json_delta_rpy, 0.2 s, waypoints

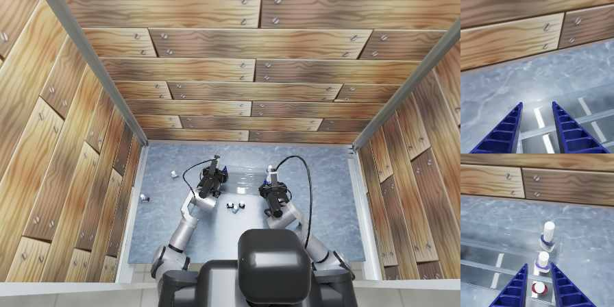R 469 -111 155, 80 9 -59, 11 -99 0, 31. L 563 119 115, 81 -27 -52, -32 -95 0, 41. Camera 34 55 1302, 45 1 -89, -1 -100 -2

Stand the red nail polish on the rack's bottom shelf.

{"right": {"position": {"x": -0.1, "y": -1.0, "z": -0.2}, "rotation": {"roll": -0.5, "pitch": 0.1, "yaw": 0.0}, "grip": 0.31}, "left": {"position": {"x": 2.1, "y": 0.2, "z": 4.0}, "rotation": {"roll": -0.2, "pitch": -0.6, "yaw": 0.1}}}
